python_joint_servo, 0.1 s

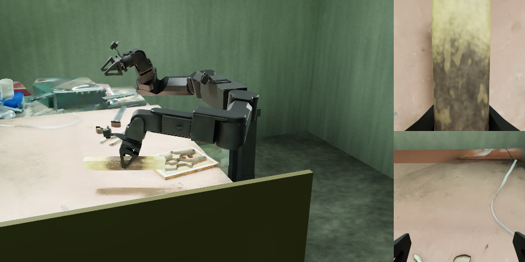R joints -76 52 41 -123 -43 -50 89, 576 -286 298, 93 -1 -37, -1 -100 0, 99. L joints 96 -58 -91 94 93 17 -74, 622 317 95, 32 -12 -94, -32 -95 1, 40. Torso joints 12. Base. Camera 877 1687 714, -34 -88 -34, -93 36 0
right.servo_j([-1.328, 0.905, 0.723, -2.140, -0.753, -0.879, 1.553])
right.gripper.move(0.099)
left.servo_j([1.684, -1.012, -1.589, 1.633, 1.624, 0.294, -1.297])
left.gripper.move(0.040)
torso.move(0.012)
base.move(0.000, 0.000, 0.000)

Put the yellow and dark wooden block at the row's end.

left.servo_j([1.684, -1.013, -1.596, 1.489, 1.613, 0.310, -1.298])
left.gripper.move(0.000)
